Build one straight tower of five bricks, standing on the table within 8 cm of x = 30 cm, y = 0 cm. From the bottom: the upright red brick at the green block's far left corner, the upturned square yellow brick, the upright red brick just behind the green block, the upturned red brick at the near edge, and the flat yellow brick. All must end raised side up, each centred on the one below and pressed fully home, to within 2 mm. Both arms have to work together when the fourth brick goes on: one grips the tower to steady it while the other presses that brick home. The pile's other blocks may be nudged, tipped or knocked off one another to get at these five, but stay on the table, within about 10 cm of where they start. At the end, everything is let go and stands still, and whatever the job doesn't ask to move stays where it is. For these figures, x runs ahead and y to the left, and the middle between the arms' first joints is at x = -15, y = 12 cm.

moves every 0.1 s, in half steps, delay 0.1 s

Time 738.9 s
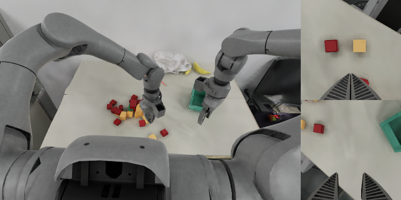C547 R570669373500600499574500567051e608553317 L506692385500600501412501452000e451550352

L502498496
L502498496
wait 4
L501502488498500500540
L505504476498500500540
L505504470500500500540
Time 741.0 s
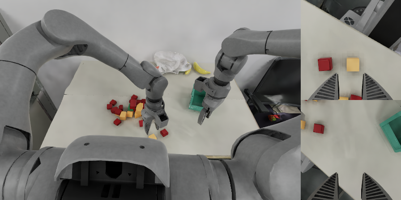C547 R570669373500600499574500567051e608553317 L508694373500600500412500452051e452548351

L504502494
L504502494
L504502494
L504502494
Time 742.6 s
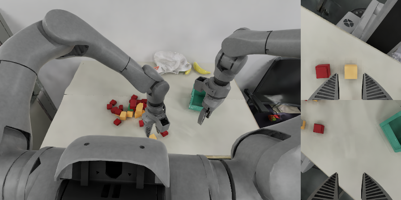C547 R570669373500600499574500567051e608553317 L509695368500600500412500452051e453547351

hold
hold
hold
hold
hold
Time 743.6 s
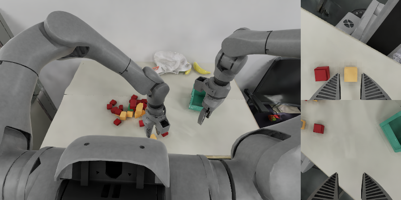C547 R570669373500600499574500567051e608553317 L510696367500600500412500452045e453548351

L498518504
L498518504
L500518502
L500518502
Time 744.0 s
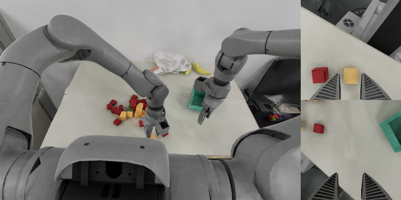C547 R570669373500600499574500567051e608553317 L510699368500600500412500452045e454551351

L498520504
L498514504
L498510502
L498504504500500500460
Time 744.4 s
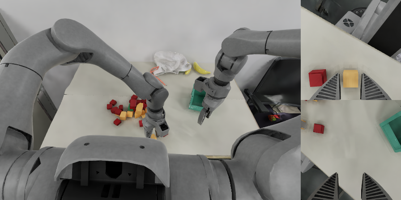C547 R570669373500600499574500567051e608553317 L510703367500600500412500452045e455553352

L498502504500500500460
L498502504500500500471
L498502502500502500471
L498500502500502500471
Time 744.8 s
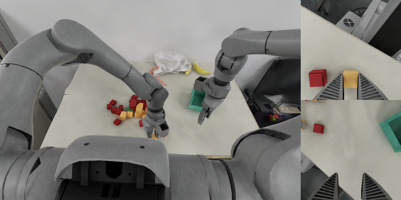C547 R570669373500600499574500567051e608553317 L510703368500600500412500452030e455553352

L498488502
L498478502
L498476500
L498474498
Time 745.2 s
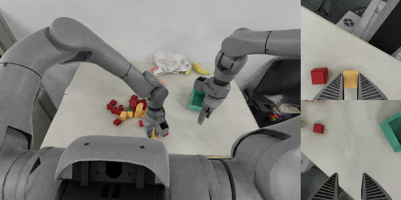C547 R570669373500600499574500567051e608553317 L510701368500600500412501453030e454552352

L498470498
L500474498
L500474498
L498470498
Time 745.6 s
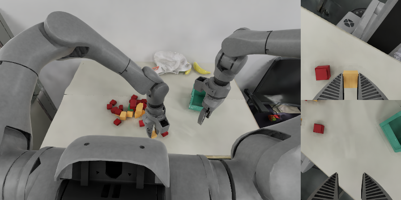C547 R570669373500600499574500567051e608553317 L510696368500600501412501453030e453549351

L498474498
L498486498
L500494498
L500496496
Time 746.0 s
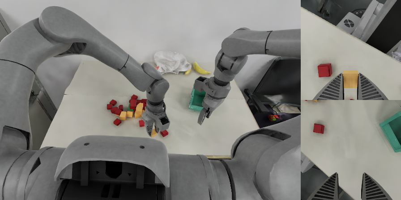C547 R570669373500600499574500567051e608553317 L510692368500600501412501453030e452546350

L500498496
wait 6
R488498499498502508500 L500494500496496494490
R476496497495506516500 L500490500491492486490
R470494503495508518500 L500490502491488482490
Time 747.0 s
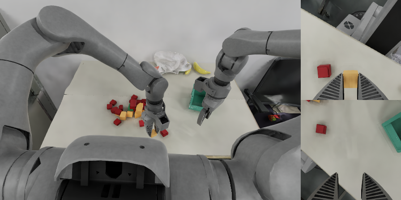C547 R569669372498600498574502567051e608553316 L509692368501600499412501452030e451545351

R476496505497506514500e496486498 L498492502491490484490
R476500501497506514500e496484500 L496494502491492486490
R470492505497506516500 L498492502491492484490
R466492504495508518500 L496492500491490484490
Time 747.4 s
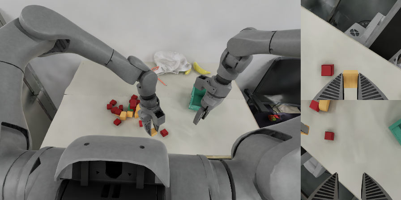C547 R563668372485599495576515563051e608552315 L509689368514599492416507446030e439546352

R474498499495508516500 L496492500491490484490
R474502497495506514500 L496492500489490484490
R470500497493506516500e500504504 L494490500489490484490
R468500499493506516500 L494490504491490484490
